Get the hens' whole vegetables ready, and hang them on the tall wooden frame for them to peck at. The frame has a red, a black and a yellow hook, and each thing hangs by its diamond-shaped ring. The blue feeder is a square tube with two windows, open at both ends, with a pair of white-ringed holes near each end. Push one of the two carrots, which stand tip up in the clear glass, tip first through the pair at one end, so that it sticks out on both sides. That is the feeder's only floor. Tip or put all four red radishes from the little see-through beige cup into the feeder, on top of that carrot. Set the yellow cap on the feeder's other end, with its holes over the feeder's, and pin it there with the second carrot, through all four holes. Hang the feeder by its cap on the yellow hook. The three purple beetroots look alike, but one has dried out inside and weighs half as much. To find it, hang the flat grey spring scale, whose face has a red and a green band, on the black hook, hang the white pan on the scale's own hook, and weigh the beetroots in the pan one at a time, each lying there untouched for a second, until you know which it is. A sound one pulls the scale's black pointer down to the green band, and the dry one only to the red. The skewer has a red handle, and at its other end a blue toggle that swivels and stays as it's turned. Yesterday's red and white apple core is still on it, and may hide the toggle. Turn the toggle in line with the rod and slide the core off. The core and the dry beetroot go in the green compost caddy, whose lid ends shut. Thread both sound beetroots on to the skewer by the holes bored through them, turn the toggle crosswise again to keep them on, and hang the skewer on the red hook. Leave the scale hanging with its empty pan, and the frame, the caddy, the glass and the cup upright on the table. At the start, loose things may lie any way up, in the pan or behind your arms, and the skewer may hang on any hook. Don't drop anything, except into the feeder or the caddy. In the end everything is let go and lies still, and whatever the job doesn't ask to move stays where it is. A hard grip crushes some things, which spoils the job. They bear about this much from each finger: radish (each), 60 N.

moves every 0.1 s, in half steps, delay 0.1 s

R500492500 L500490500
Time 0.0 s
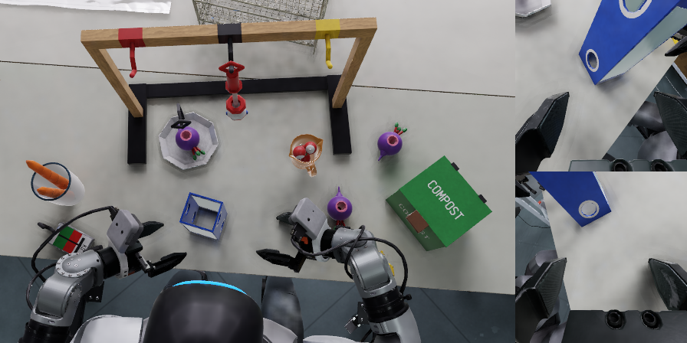C576 R504724278417551520545544578080e554696229 L461718276578550537560455433081e415688218

R500482500 L500482500
R504470498500498498493 L502468502504508502500
R506460497502496498493 L502462504508514503500
R517456494499494492481 L503460508512522503500
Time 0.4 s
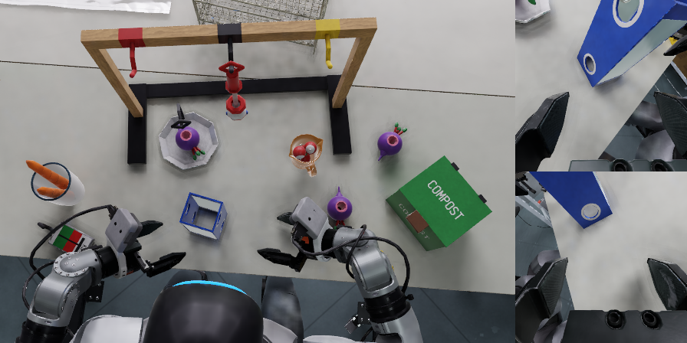C576 R504722278417552520546543578076e555695230 L461715277579551536559457432081e414687219

R525454493499492488484 L505460510516528502500
R541458488498492482480 L503470512519534506500
R553464485498490476487 L502478516519536508500
R567470485497492470484 L502486518521538510500
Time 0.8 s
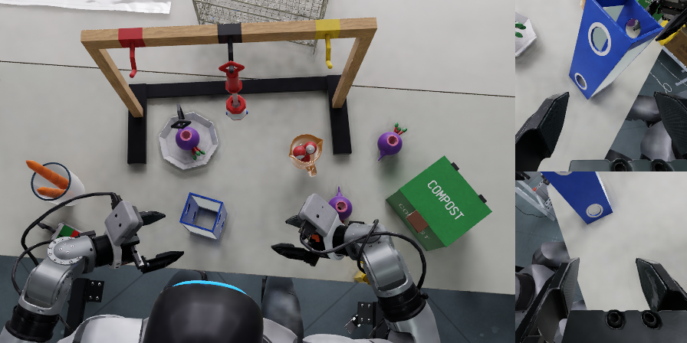C576 R510715277422560516547539579051e559689232 L462709278583549525546465418081e411685225

R573472486497494466489 L502488518519538508500
R573480486496498462488 L502492518519538508500
R571484489496500460492 L502494518517538510500
R567492489498504460500 L500496518517538510500
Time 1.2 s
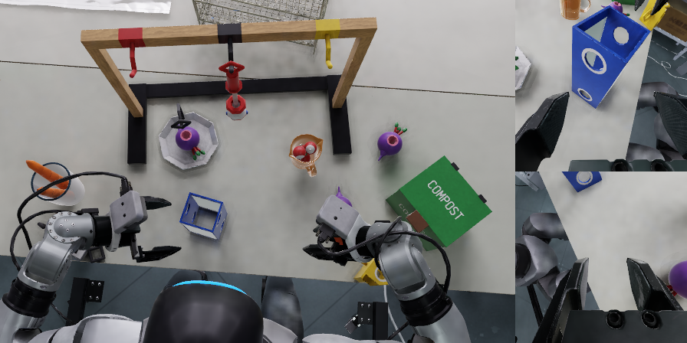C576 R523711274437577511551531580034e565678232 L463706281586551511525477406081e409683235

R567496491498506458500 L500496520517538512500
R563502489498508458500 L500498520517538512500
R561504490498508460500 L500498520515536512500
R542504496499506472500 L495500515509524509500
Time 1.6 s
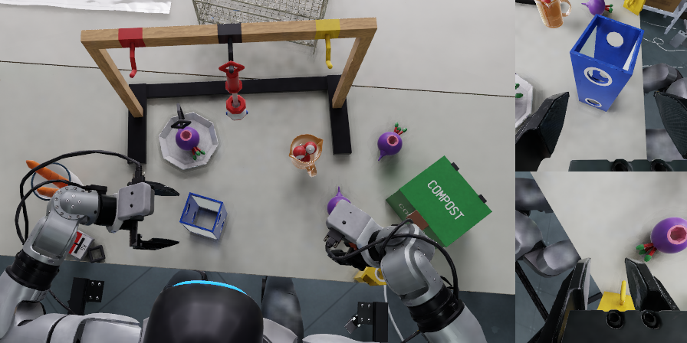C576 R534711271457590509559520578032e567669231 L465705284584555496503488401081e409681244

R536504496499508474500 L495500513509522509500
R534506495499508474500 L495500513509522509500
R535506492497508472500e500470504 L498496516511522507500e503478534
R528504497498506480500e500468504 L495498513507514505500e498476524
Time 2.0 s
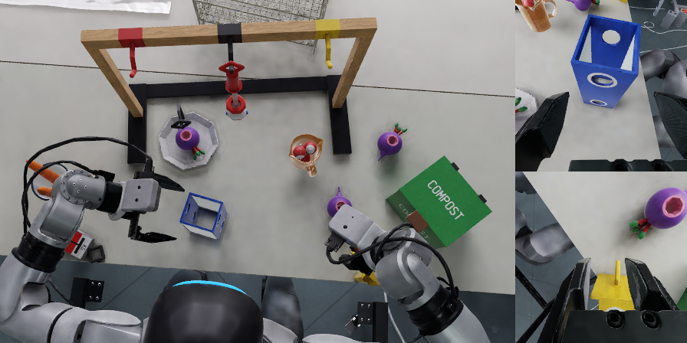C576 R540712269472596509564512576032e567666231 L465705286579559486488493401081e410680250

R517504492497506486500 L497496510504512504500
R516506494497506488500 L501492512506512501500
R522504496498508484500 L499492514508514503500
R517504494497506486500 L499494512508512503500
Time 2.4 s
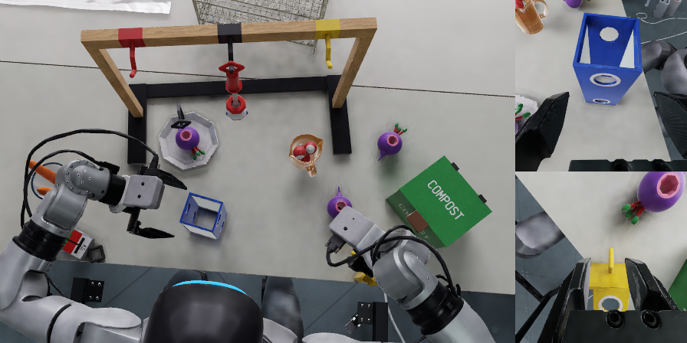C576 R543713268482598508566506574032e567663232 L465705287576561480478495402081e411678254

R517504494497506486500e498482504 L499494512506510503500e502478518
R516502494499504488500e499480506 L499492512506510503500e500474518
R509502493497504494500 L499492510504506502500
R506502499 L501492508
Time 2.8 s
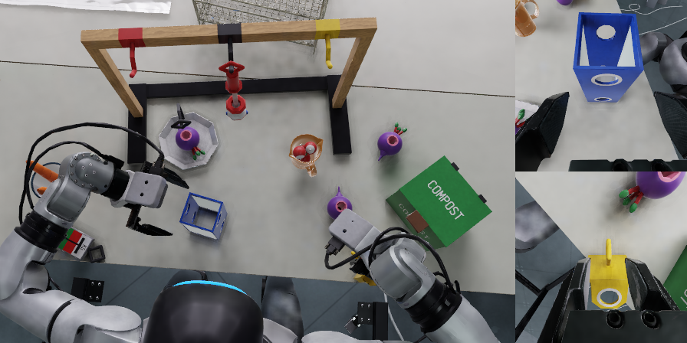C576 R545714267489599507568502574032e567661233 L465706287573564475471496404081e411676257

R506498503 L497492508
R506498503 L497488510
R506498503 L499488510
R506498503 L499490510
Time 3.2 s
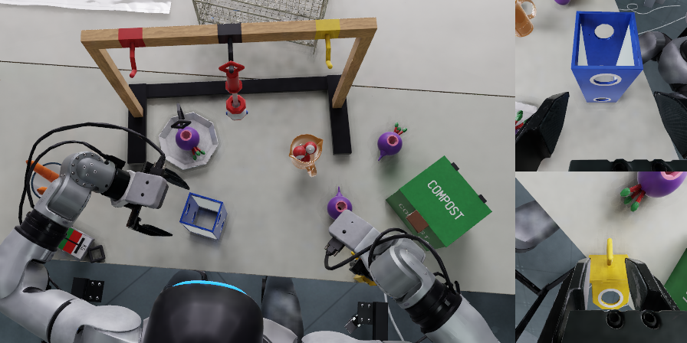C576 R545714267489599507568502574032e567661233 L465706287573564475470496405081e411676258

R504498504 L499492508
L499496506
hold
hold
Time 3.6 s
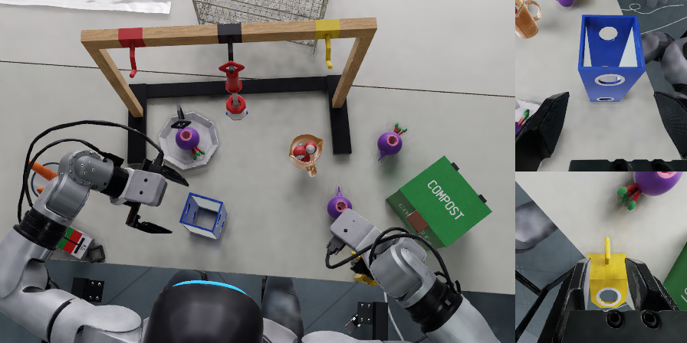C576 R545714267490599507568502573032e567661233 L465705288573564476471498404081e411675258

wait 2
R500504500 L504502498
R500508500 L506506497
R498518502 L514512497
R496526502500498500500 L517520494
R498536504502496498500e499502506 L525528489e502502504
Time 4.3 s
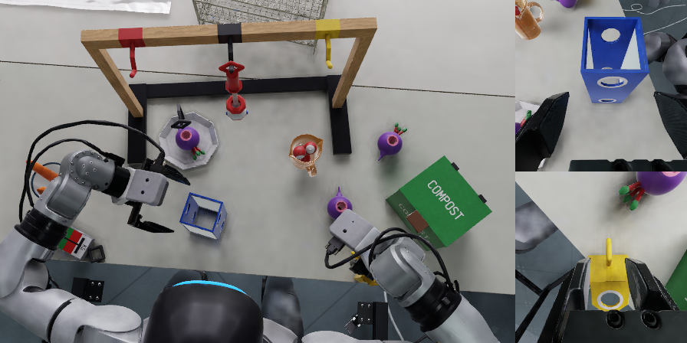C576 R545716267489599506569503573032e567662233 L466705289574564477471498404081e412675258

R501540506502496498500e499500506 L527530489e505502506
R496530500 L521524488
R494524499 L521520490
R496520500500496500500 L521520490500500500500
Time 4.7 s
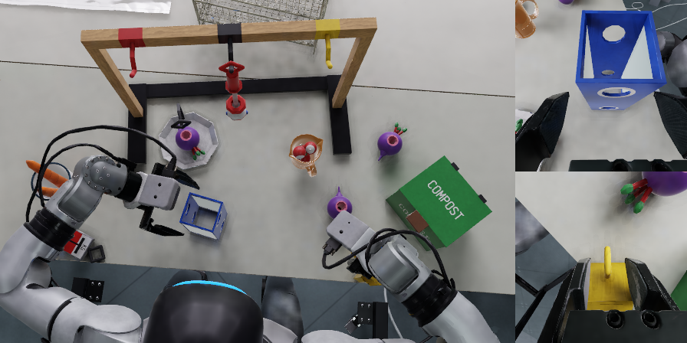C576 R545721267490599506568502574032e567663234 L470709288573564477472498404081e412676259

R498518504 L519522492
R501512506 L513518493
R501508506 L511518491
R500508504e500490502 L511516491
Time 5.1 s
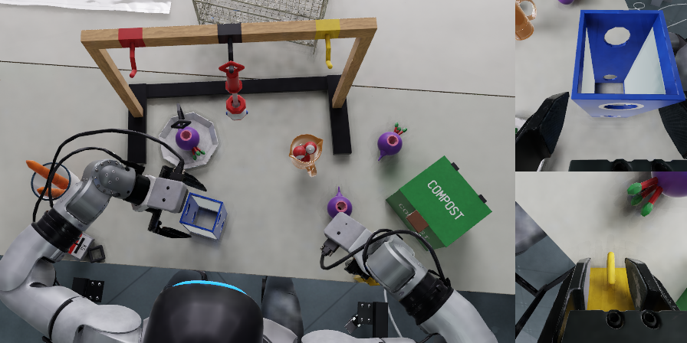C576 R545724267490599506567502574032e567665235 L472711287574564478472499404081e413678259

R500508504e500488502 L513518491
R496506498 L511516491
R494506497 L509514491
L509512491
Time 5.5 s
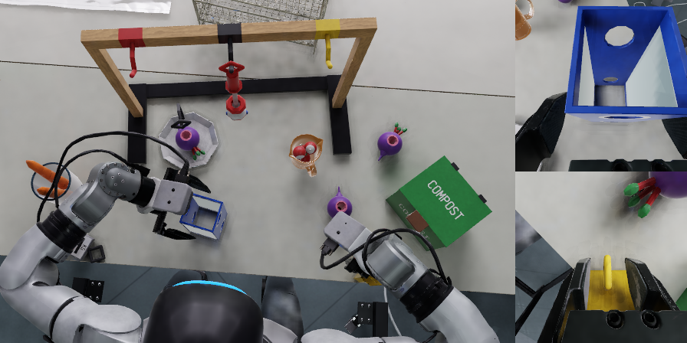C576 R545725268491599507567501575032e567664235 L474713287573564478472499404081e414679260

L507510491
L505508493
L503508494
L503506494
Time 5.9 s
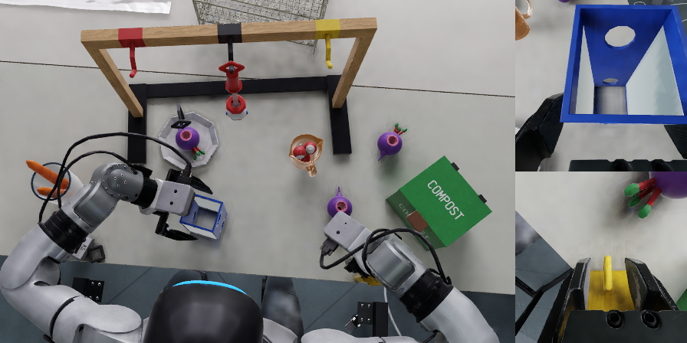C576 R545725268491599507567501575032e567664235 L475714286573564478472499404081e414679260

R498500498500498502469 L502506496500502502460
R500500498500498500469 L503506494500502500460
R500500500500498500483 L502504496500502500460
R500500498500500500495 L502502496500500500460
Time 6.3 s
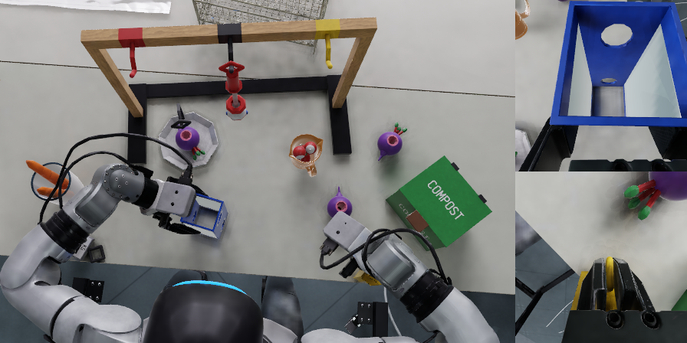C576 R545725268491599507566501575006e567664235 L475714286573565478472499404054e414680260

R500500498500500500495 L502502496500500500460
R500500498500500500495 L502502498500500500460
hold
hold
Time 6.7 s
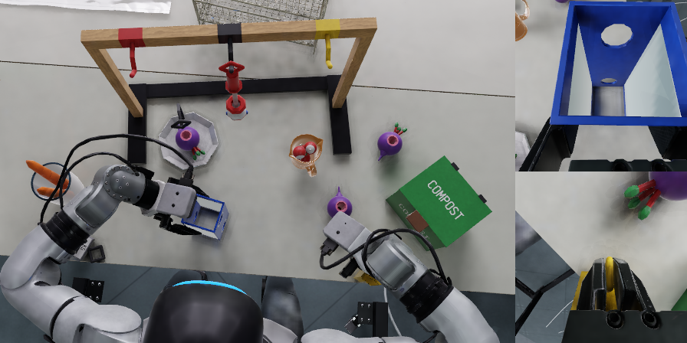C576 R545725268491599507566501575006e567663235 L475714286573564478471500404054e414680260

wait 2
R502492500
R500486502
R499474508
R497466514504500502495
R495462531507502505495
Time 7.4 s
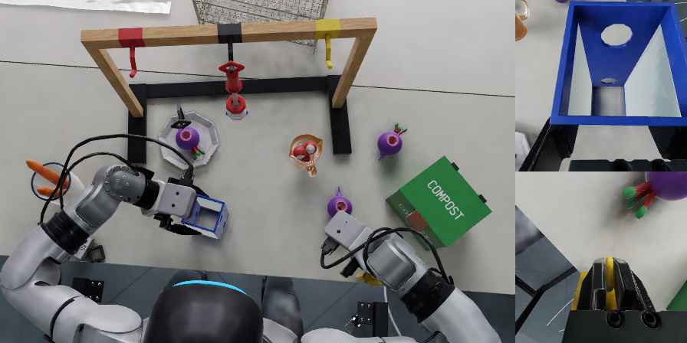C576 R545722269491599507566501575006e567662235 L475714286573564478471500404054e414680260

R490462541511502509495
R484462560518506514495
R485464568524510516495
R475456571532512521495
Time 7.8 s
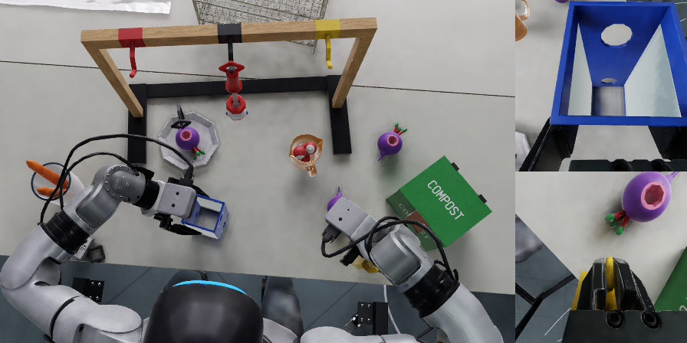C576 R543716275485598513567500574006e567661237 L475714286573564478471500404054e414680260

R468450564536514522495e501486492
R463450550539514526495e502474476
R460450538541514528495
R455454527543514528495
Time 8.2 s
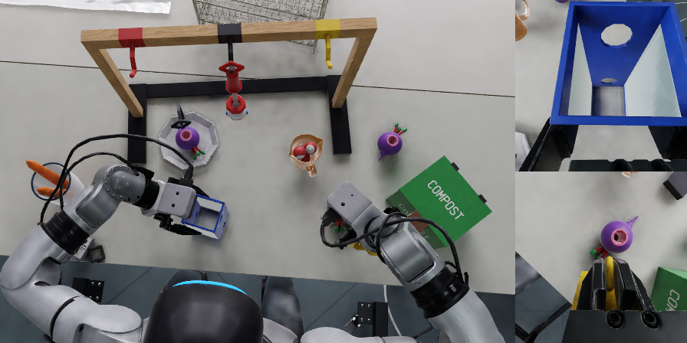C576 R539711283476592532574496567006e567659234 L475714286573564478471500404054e414680260

R449446527549512527495
R445440534553510527495
R456432539559512524495
R470454519550514517495
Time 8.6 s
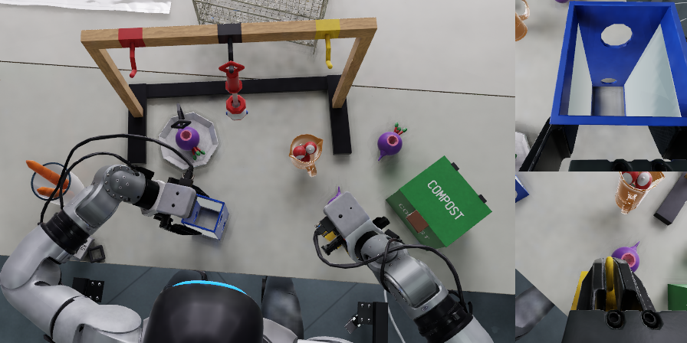C576 R532707284466579551580495560006e567660226 L475714286573564478471500404054e414680260

R475470509546516517495
R477476508546516515495 L498494500
R479480508546514515495 L498486500
R479488506546514515495 L502472504
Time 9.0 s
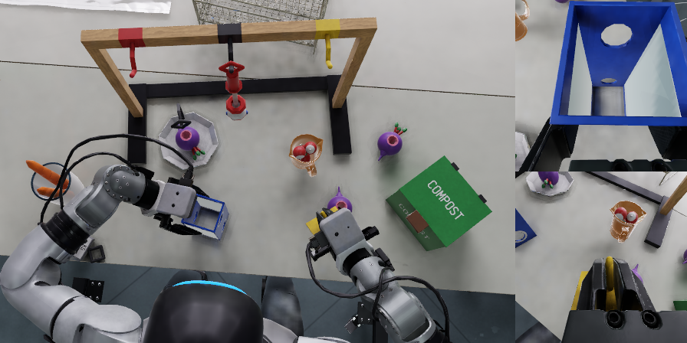C576 R526702286464555575587492548006e564675215 L475714286573564478472499404054e414680260

R476494504544512518495 L507458507502498500490
R472496503546512519495e453548451 L522444518504494496490
R474498505546514521495e439566456 L531440523505490493490
R474508501540510516495 L546442534505484491490
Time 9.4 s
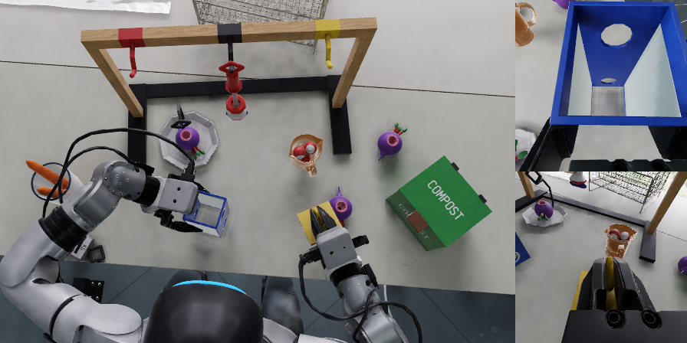C576 R523702287468530590593491536006e557683206 L477709287573565479474499403054e415678262

R474512501538508516495 L558446538505482491490
R478510498527504511495 L545460532505486493490
R478510500525504511495 L546466534503484494490
R480508500525504511495 L552468537503482494490
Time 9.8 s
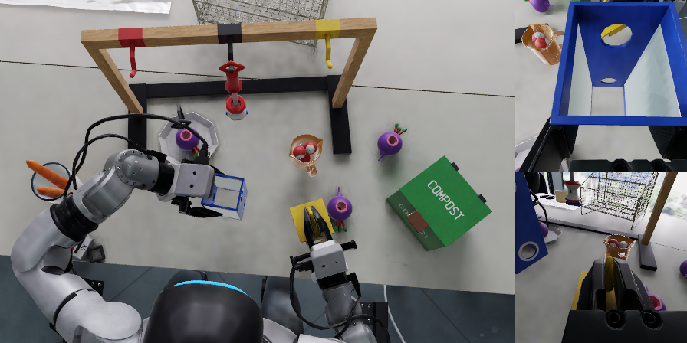C576 R521705288474509596596493527006e548691202 L485701293577563488483502401054e419677268

R480510502526504513495 L558464540503482492490
R482512500521502510495 L557472544503478494490
R482514500517500510495 L559476544503476492490
R484514498515500509495 L557476542503478492490
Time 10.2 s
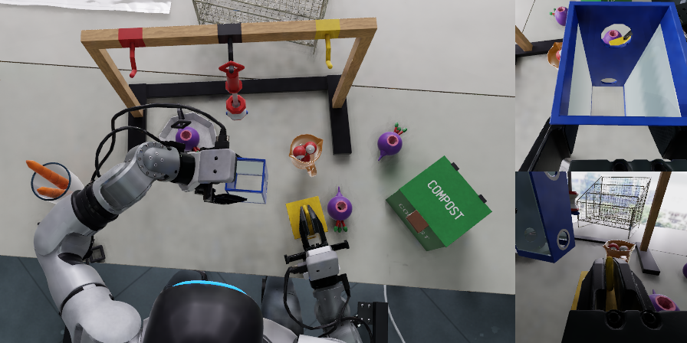C576 R520708289478495597597495522006e542696203 L496697299580559497494503400054e426679273

R484508498511500507495 L538480532501484494490
R485504495507498505495 L531482529504486496490
R485502495504498504495 L531482525504488496490
R486502497504496504495 L533480523503488494490
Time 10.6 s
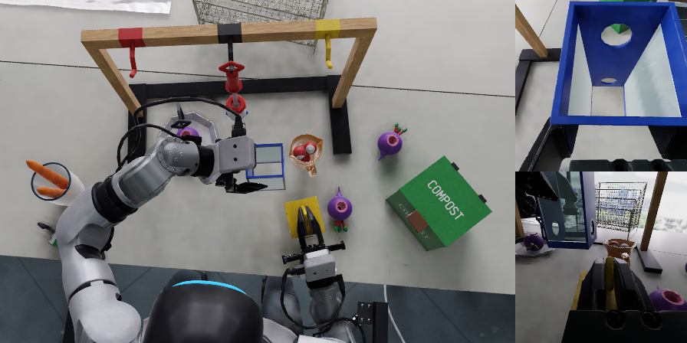C576 R519711290479490597598496520006e539699204 L503696304582558505505502400054e433680277

R486502497504496504495 L526482521504490496490
R486500497504496504495 L522482518504492496490
R486498497503498506495 L518478518506494495490
R486498497503498506495 L516480514505496493490
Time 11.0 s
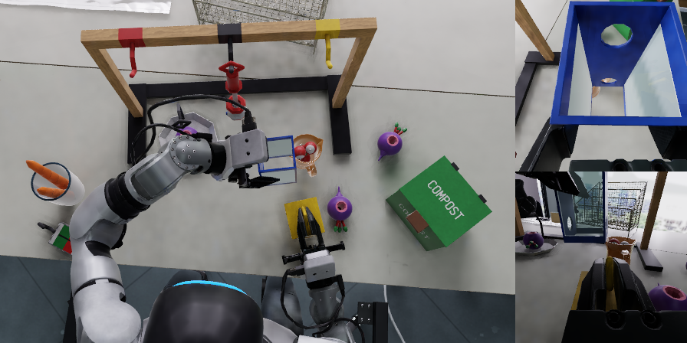C576 R519712290479489597598496521006e539699205 L507696306582557509510502401054e437680278

R486498497 L518478514505496493490
R486498497 L520476516505494493490
R484496498 L518476516506494495490
R484496498 L511478513506496495490
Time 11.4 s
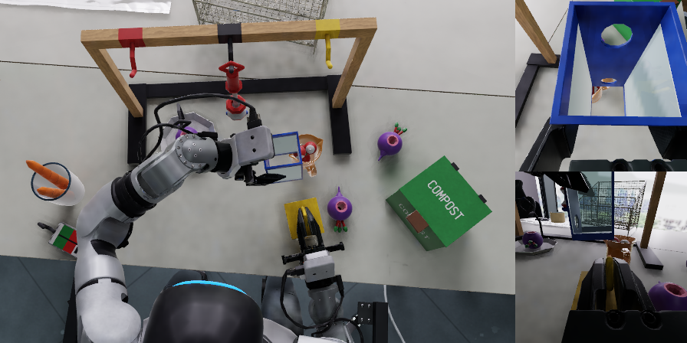C576 R519713290480489597598496520006e538700205 L510696307582556511513501401054e439681279

R486496497 L507480509506500495490
R486494497502496502529 L507480505506500495490
R486494497502496502529 L506480503506502495490
R486494497502496502521 L506478503508502495490
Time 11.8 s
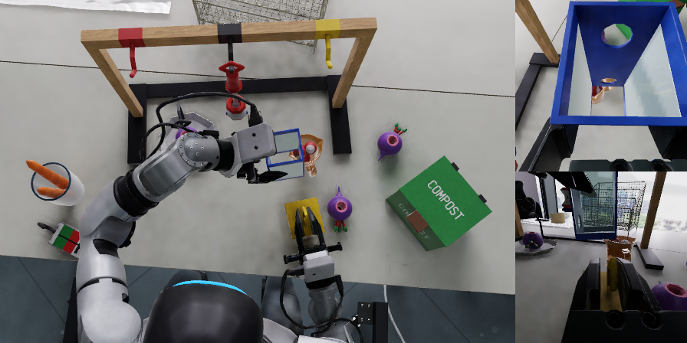C576 R519713289480489597598496520021e538700205 L510696309582556513515500401054e440681279

R488494497 L506478503508502495490
R492494499 L504482504506500497490
R496496500 L502488502
L500494502
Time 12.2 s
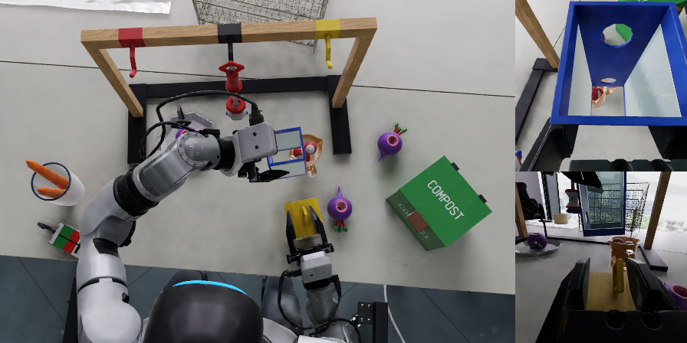C576 R517713289478488597598497521033e538700205 L511694309583555514515502401054e440680279

hold
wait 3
R500494500
R502488500
R500472504502502500540
